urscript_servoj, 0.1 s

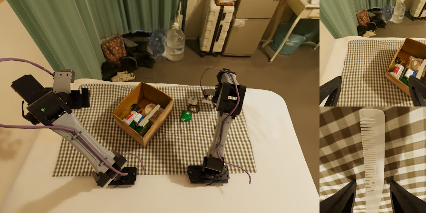R joints -16 138 109 -62 1 -87, 438 -360 23, -1 -1 -100, 94 -33 0, 46. L joints 50 66 106 -87 36 37, 208 319 441, 81 3 -59, 0 -100 -6, 90. Camera -195 -4 935, 56 1 -83, -1 -100 -2
servoj([-0.2858, 2.4009, 1.8995, -1.0780, 0.0114, -1.5158]) # right
rq_move(125) # right
servoj([0.8660, 1.1483, 1.8585, -1.5245, 0.6358, 0.6395]) # left
rq_move(0) # left

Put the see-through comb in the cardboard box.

servoj([-0.2864, 2.4002, 1.8743, -1.0517, 0.0053, -1.5191]) # right
rq_move(121) # right
